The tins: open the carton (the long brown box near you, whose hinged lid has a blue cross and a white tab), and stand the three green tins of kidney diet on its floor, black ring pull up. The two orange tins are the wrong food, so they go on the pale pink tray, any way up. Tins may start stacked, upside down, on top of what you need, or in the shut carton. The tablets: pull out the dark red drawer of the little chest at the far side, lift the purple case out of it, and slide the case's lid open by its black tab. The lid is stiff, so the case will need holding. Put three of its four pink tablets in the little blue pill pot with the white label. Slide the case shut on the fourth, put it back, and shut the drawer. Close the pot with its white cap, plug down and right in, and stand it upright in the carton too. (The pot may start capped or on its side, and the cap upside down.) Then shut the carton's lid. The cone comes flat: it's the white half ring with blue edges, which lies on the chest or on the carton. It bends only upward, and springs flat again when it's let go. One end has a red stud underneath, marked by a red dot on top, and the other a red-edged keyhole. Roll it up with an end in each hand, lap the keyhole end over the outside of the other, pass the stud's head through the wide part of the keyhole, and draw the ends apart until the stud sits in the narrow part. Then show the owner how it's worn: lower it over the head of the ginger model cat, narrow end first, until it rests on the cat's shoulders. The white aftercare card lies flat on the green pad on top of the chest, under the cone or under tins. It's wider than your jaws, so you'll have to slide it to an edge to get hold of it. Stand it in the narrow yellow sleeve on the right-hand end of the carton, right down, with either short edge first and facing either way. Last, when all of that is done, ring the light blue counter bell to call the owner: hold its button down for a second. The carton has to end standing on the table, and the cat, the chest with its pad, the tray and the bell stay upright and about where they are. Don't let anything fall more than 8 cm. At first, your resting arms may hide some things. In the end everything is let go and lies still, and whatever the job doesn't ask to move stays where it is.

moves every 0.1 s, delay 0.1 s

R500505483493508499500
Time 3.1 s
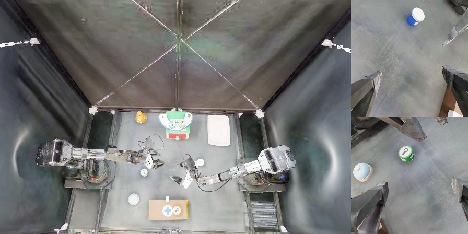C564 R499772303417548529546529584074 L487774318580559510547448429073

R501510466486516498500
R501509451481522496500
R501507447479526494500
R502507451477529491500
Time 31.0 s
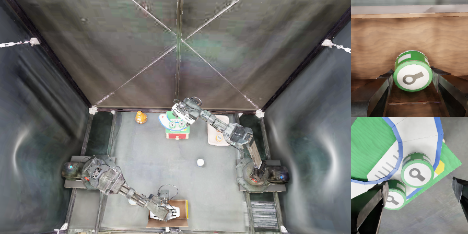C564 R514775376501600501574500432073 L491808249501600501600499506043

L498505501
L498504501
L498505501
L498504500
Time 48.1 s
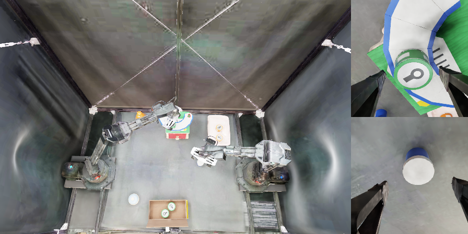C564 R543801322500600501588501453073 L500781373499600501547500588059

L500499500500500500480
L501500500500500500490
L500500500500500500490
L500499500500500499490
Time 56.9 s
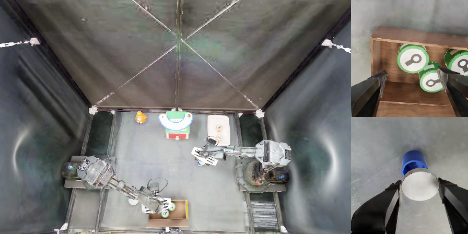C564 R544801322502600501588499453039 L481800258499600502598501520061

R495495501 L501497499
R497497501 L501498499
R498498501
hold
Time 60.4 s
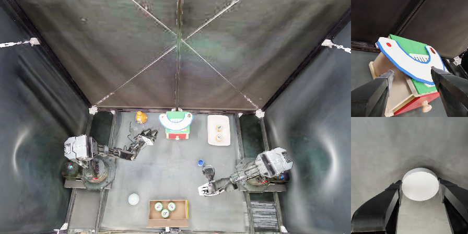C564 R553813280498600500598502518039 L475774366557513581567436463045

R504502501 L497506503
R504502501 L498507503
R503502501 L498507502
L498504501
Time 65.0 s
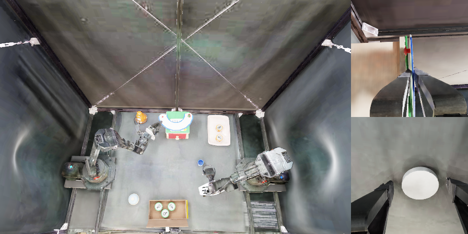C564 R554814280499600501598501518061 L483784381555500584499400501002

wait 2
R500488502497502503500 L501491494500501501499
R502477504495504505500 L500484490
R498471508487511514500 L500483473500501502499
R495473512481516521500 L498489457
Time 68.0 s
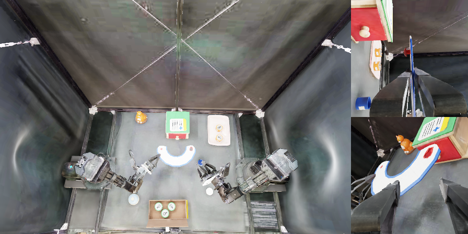C564 R535765314445514582571560537045 L483774325558500581499400501002

R499498501
R498498500
R499499500
hold
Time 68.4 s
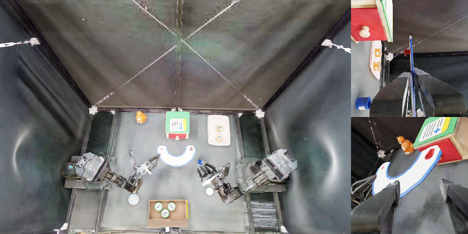C564 R535764314445513583571560538045 L483774325558500581499400501002

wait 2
R500506504495501512491
R498511507490502524491
R498516511486503531495
R498517511485503533500
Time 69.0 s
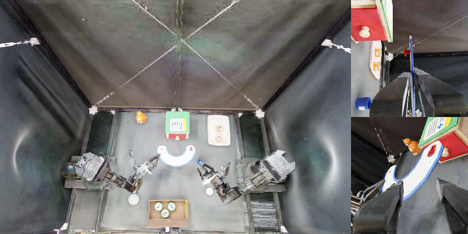C564 R533765315444510582557577530037 L483774325558500581499400501002

R496515509484503535500
R494514509484503536500
R492513513487503529500
R490510518489503523500
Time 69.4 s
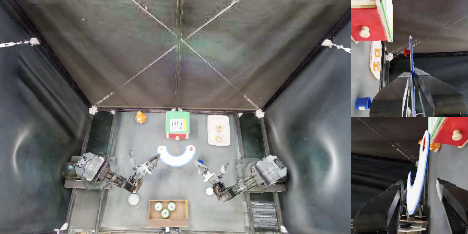C564 R531770318444502583517598508037 L483774325558500581499400501002

R487506522494502513500
R486503523498500505500
R490502516
R496501507
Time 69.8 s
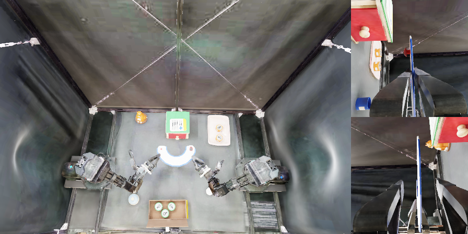C564 R527772325446499584501600502037 L483774325558500581499400501002

hold
hold
hold
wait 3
R501500500499500500464
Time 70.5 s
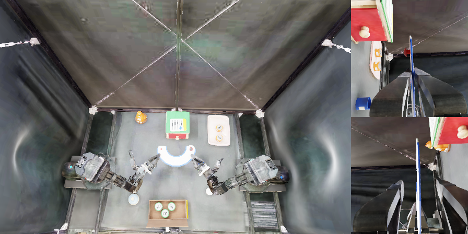C564 R526773326445500584501600501037 L483774325558500581499400501002

R501500500499500500464
R501499500500500500478
hold
hold
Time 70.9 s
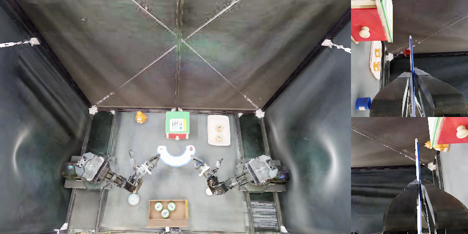C564 R526773326445500584502600501002 L483774325558500581499400500002

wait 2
R502500502513500491500 L501501500514499510499
R504501503525499481500 L501502499528498519499
R503500502532499476500 L500502499536498525499
R502500501534500475500 L499502499537498526499
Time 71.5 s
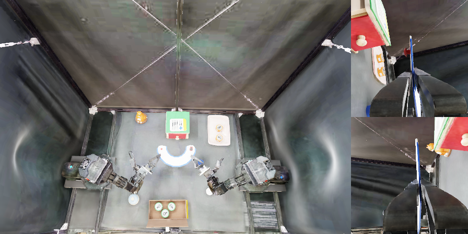C564 R526772326444493583514597519002 L483773325558491581513403479002

R500500501533501475500 L499502500536497526499
R500500501532502475500 L499501500535497525499
R499499501530503476500 L500501500533497525499
R499500501529503475500 L500502500532497526499
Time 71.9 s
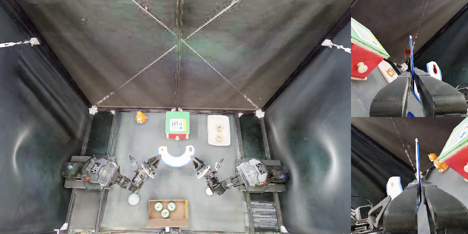C564 R525771325441477577542574553002 L484773324562474574540429442002

R498500501527503475500 L501503500530497526499
R498501501526502476500 L501503500529497526499
R498497500523502477500 L501501500527498525499
R498495500522502478500 L502497500525498524499
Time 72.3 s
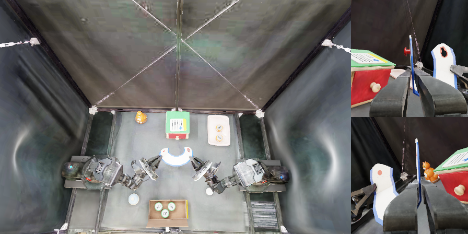C564 R523770324436470571561537571002 L485772323569467565558472424002

R498496501520502477500 L502497501524498525499
R498497501519502477500 L502498501522498525499
R497499501517502476500 L502500501521498526499
R497500500516501476500 L502502501520499526499
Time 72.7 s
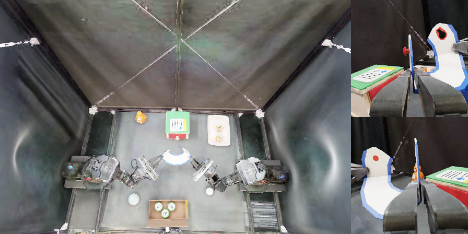C564 R521769323430472565568499573002 L487771322577471557562516423002

R497500501515501476500 L502502501518500526499
R497500500514500476499 L502502501517501527499
R497500500513499476499 L501502500516502527499
R497501499512498476499 L502503500516502527499
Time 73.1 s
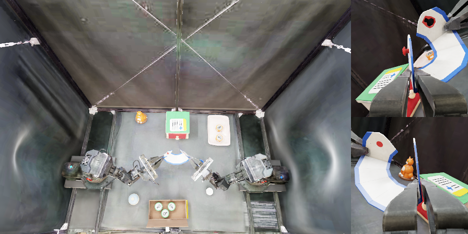C564 R520769322423481561564463568002 L488770322585484551550554433002

R497502500511497476499 L503502500515503527499
R497503499510497476499 L506500500514503526498
R495501498509496476499 L505501500513504526498
R493499497508495477499 L504502499512505527498
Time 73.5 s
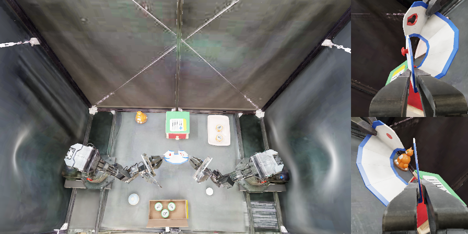C564 R518769322419495558547435560002 L490770322589503546524581447003

R492500495506498480499 L506501498510503524498
R489499493505501484499 L508501496508500520498
R488503494504504486499 L510504496506497518498
R486506494503506487499 L511508496505495518498
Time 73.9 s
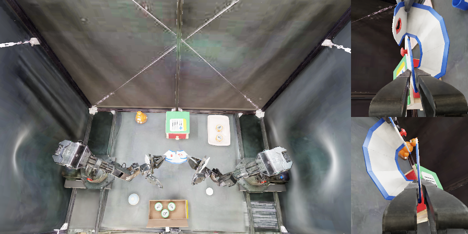C564 R517770322419510558527419552002 L491770321586522546496593462003

R485504495501507490499 L512506497503493515498
R485503495499508493499 L512504497502493513498
R487501498499508495500 L510499500500493508498
R489500500499507496500 L508496504498493504498
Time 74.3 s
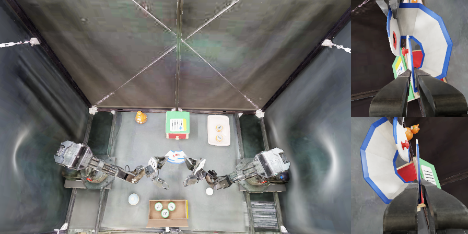C564 R514771322428519566520414546002 L494772321577535553480593469002

R492500499499504499500 L506497502497495501498
R494500498 L505497500498497499498
R496500498 L504499500
R496500498 L503499499
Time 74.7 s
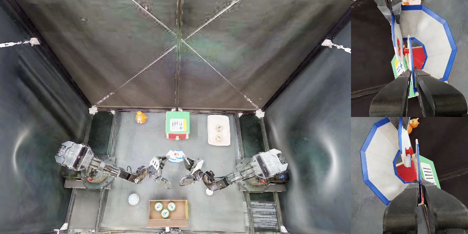C564 R512771322431520570520413545002 L495771322574537556478592468002

R496500499 L502499500
R496499498 L503499498
R497499498 L503499499
R497499498 L502500499
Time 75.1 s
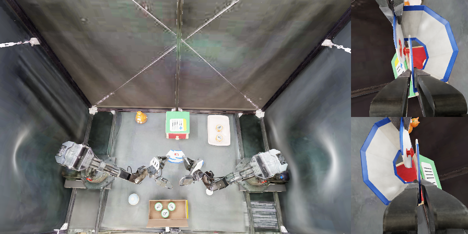C564 R512772322432521570521413546002 L496771322573537557479592467002

R498498498
R498498499
R498499499
R498498499
R499499499
hold
R499499499
hold
R499500499500501499500 L501500500
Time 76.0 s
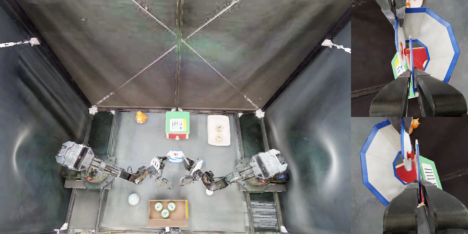C564 R511771322431521570521414546001 L496770322574537557480592467002

R499500499 L502501500499499501499
R499496499
R499493500500501500500 L500501501500498500499
R501494502500500497500 L498503502499497498499
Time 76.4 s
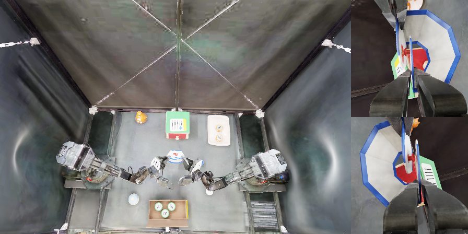C564 R511771322432521570521414546001 L497770322573537557480592466002

R501494505501499495500 L496505502498496496499
R501494505502498493500 L496504502497495493499
R501494504502498492500 L496504502497495493499
R501498500502498492500 L498503501497496493499
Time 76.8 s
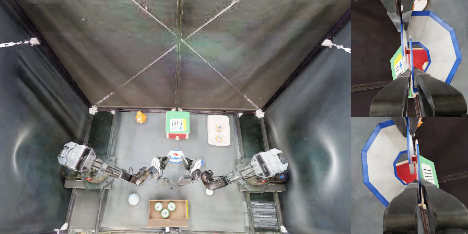C564 R511771323432525569512411544001 L497770322573534559489592462002

R500502498502497493500 L499502500498497494499
R500501498501498496500 L499501500499498497499
hold
L499500501
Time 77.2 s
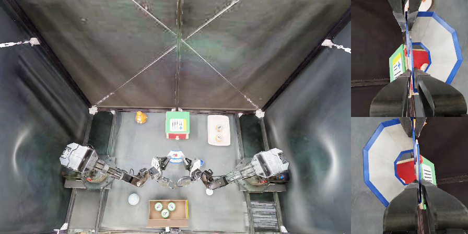C564 R511772322432527568505409541001 L497771321573531561496591459002

L498500501
L498500501
L498499502
L499500502
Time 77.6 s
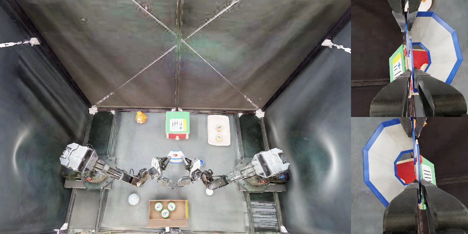C564 R511772322432528568504409541001 L497771321573531561496591459002

L498500502
L499500502
L498500502
hold
L499501502
L498501502
L499500502
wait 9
R503503500500499499500 L498497501499500498499
R505505501501498498500 L496494501499501496499
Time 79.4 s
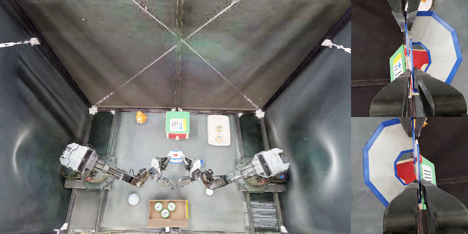C564 R511772322432528568504409542001 L497770321574530561496591459002

R506505501501496498500 L496495504499501496499
R507506502501496498500 L495497507
R508507502501496498500 L496498507500501498499
R508508502501496498500 L496499506500502498499
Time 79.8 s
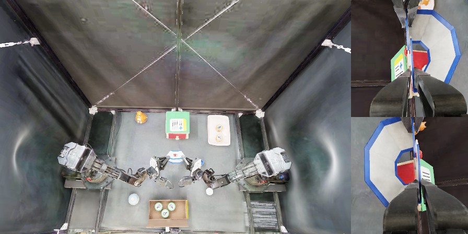C564 R511771322429527565504409541001 L496769321576528559498591459002

R506506501500496499500 L498501503500502499499
R503503500500497500500 L500504500500502500499
R503504500 L500504500
R503505499 L501503500
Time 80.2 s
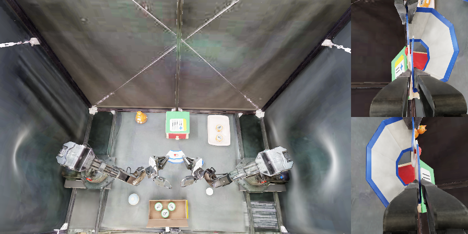C564 R512770322427526563503409542001 L495769321578527557499591459002

R502504500 L501503500
R503504500 L501504499
R502504500 L500503500
R503504500 L500503500
R502504501 L501504500
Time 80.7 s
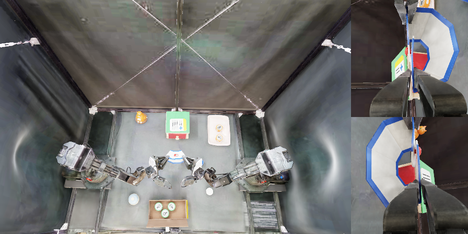C564 R512771322427526563503409542001 L495769321578527556498591459002

R502504500 L500503500
R502502500
R502503501 L499502501
R501503500 L499502501
R502502501
R501502500
R501501500 L499502501
R500499500
R499499500500500500530
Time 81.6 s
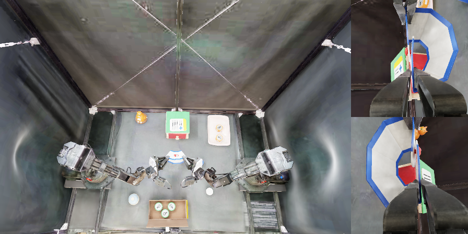C564 R512771322426526562502409541001 L495770321578527556498591459002

R500499500500500500530
R500499502500501500521
R502501507 L502499492
R502500509499503500500 L503499491500503499499
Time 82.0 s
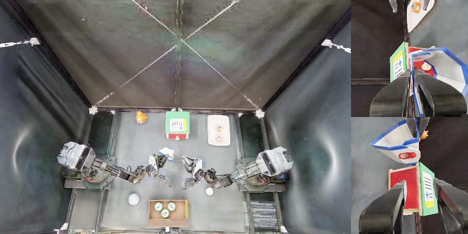C564 R512771319425526560501409541030 L494771324576528558499591458002

R502500509499503500500 L503497492500503499499
R502500508 L502498494
R511496498 L501499497
R520492486
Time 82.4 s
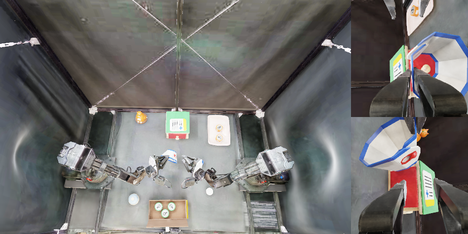C564 R512771321426527561501409542030 L495771322577528557498591458002

R525491478
R525492476
R517496486
R509500494
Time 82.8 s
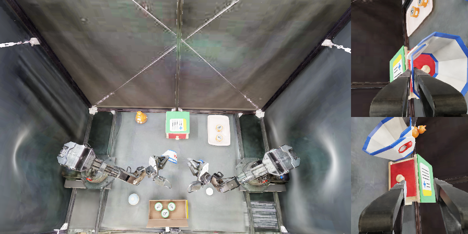C564 R520767314426527562502409542030 L495771322578528556498591458002

R503503499
R502503499
R501503499
R501502499
R501502499
hold
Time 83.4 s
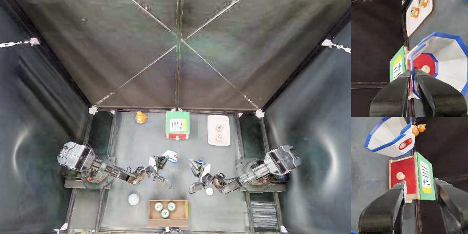C564 R521767314426527562502409542030 L495771322578528556498591458002

hold
hold
hold
R507502508501487498534 L490500513490503494499
R515504519501475495534 L478500526480507488499
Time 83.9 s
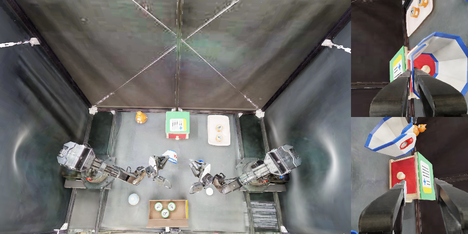C564 R522767313425527560500409541037 L495771322579528555498590457002

R527506531501470489521 L468499541470504485499
R533508534501470485500 L462500547467501486499
R526508523501480488500 L474502530479501493499
R528510524491490485500 L473504530479496496499
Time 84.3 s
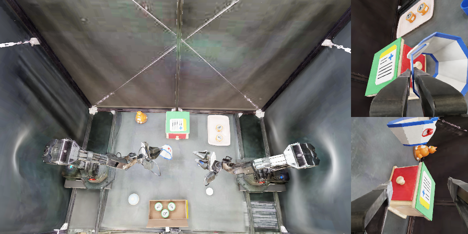C564 R529768323412535533477409536064 L485769335586529542513568428002

R518506514489496489500 L484504516486497498499
R524504525480500486500 L475503531479492497499
R514497518484500491500 L483503521485495498499
R518499524488496483500 L480500529482489497499
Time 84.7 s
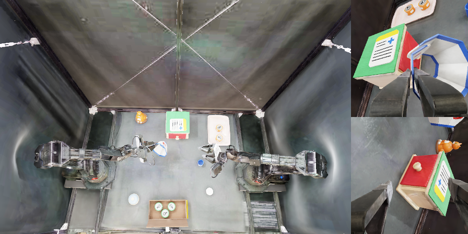C564 R539772329418553521459420544064 L477769342586533539520548415002

R521505523494488474500 L481499529476485495499
R524508526500483467500 L478498532470479493499
R523505524504480465500 L477497535470477492499
R518502518506478465500 L480497531470476491499
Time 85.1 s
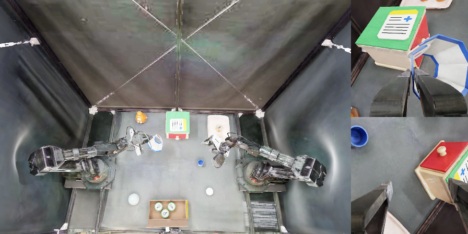C564 R547775337438578508430440538064 L469770351580541544540517410002

R516501516507478465500 L481496531471475491499
R514500516507480465500 L482497529472474490499
R514499515507482465500 L482497529471473489499
R510498513506486471500 L482499529471472489499
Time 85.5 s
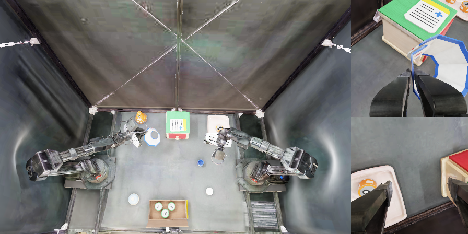C564 R555777342475597505404475512064 L462770360571550550566480427002

R508498510505489476500 L482503529471472490499
R503498507503494487500 L481503530473471490499
R500498503501498494500 L480501530474471491499
R499496501 L478499532477471493499
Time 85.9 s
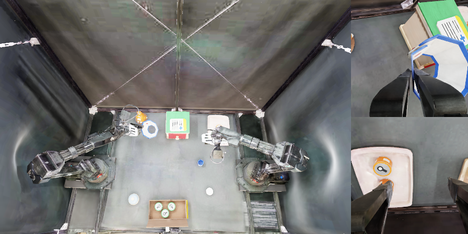C564 R558777345500599510400500499064 L455770368560560553579448468002

R500496499 L477498534477470493499
R500496499 L473499538480468498499
R499496499 L469498542482466502499
R498496500 L468498544490467510499
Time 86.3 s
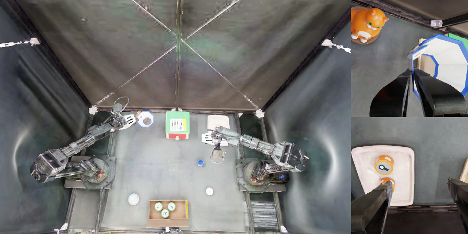C564 R559777345501599510400501499064 L446770378544571555577439518002

R498497500 L467498545495468516499
R498497500 L472504535501477515499
R499497500 L477511524503485511499
R498496500 L489508514503494506499
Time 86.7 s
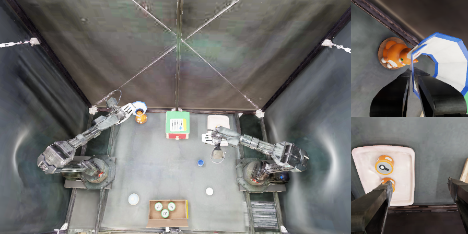C564 R559777345501599510400501499064 L435771391512579560571451550002

R498497500 L495505508501499504499
R499498500 L498504504
L499504502
L499503503
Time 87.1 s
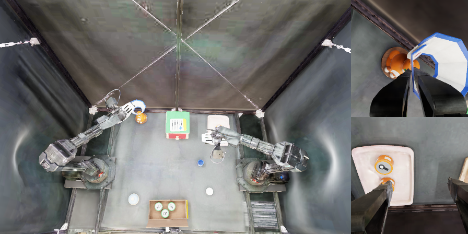C564 R558776345500599510400500500064 L433772393508578562571452552002

L499503502
L500501503
L500500503
L500499502
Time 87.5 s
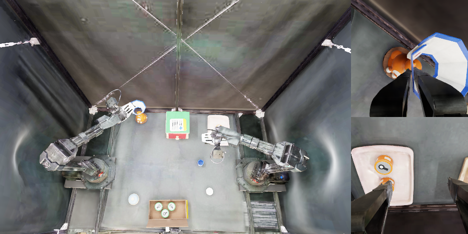C564 R558776345500599510400500500064 L433773393507579561572453551002

L500498502
L500498501
hold
hold
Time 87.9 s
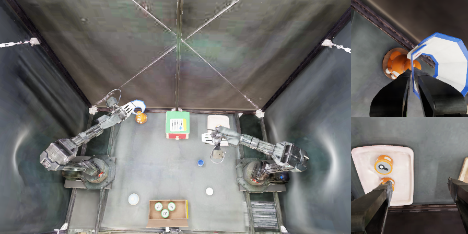C564 R558776345500599510400500500064 L433772393507578562572453551002

hold
L498507500498499499499
L498515499497499498499
L498524500497499498499
L498532497497499499499
L498535496
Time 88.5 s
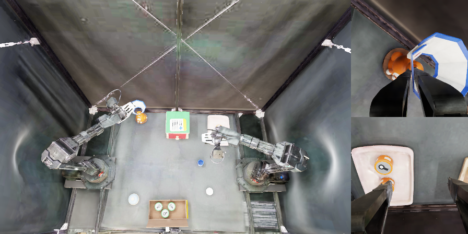C564 R558776345500599510400500500064 L433776394508579560570453553002

L499534496
L500528495499501501499
L502523493499502501499
L502521492498502501499
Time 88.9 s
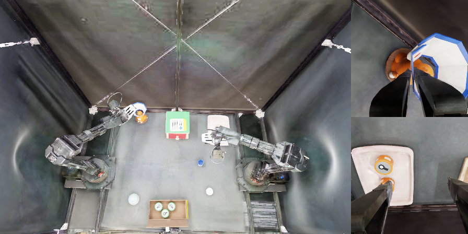C564 R558776345500599510400500500064 L434783395509578562569451553002

L500518491497502502498
L500511492497501501499
L500507493
L501506493
